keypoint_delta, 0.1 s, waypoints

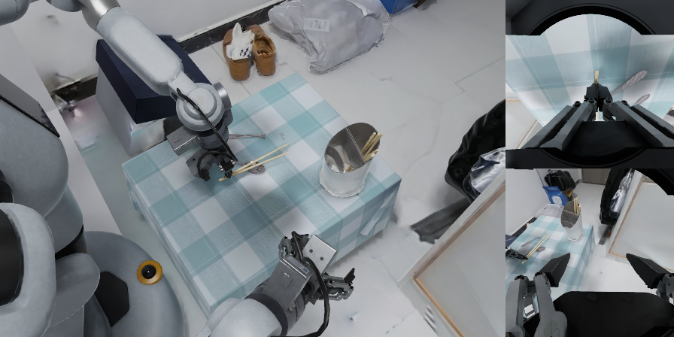R 142 783 291, 52 60 61, 77 -1 -64, 98. L -61 994 573, 14 99 3, -49 4 87, 4. Camera 1042, 0 86 51, 100 0 0

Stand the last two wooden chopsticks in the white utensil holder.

L538419533507497435511489451
